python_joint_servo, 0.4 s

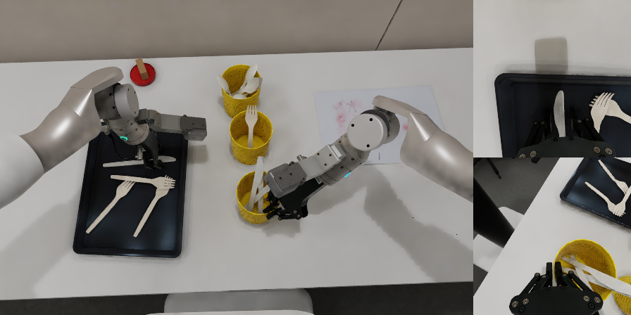R joints 89 44 -116 -89 45 -12 59, 334 -78 102, -33 62 -71, 88 48 1, 5. L joints -86 32 114 -70 -36 32 -52, 492 161 17, 0 -15 -99, -100 -7 1, 28. Camera 149 -10 852, 38 -1 -93, -3 -100 0
right.servo_j([1.560, 0.772, -2.030, -1.551, 0.789, -0.213, 1.022])
right.gripper.move(0.005)
left.servo_j([-1.496, 0.561, 1.985, -1.219, -0.623, 0.559, -0.906])
left.gripper.move(0.028)

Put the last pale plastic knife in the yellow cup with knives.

right.gripper.move(0.000)
left.servo_j([-1.492, 0.559, 1.985, -1.216, -0.623, 0.557, -0.902])
left.gripper.move(0.029)
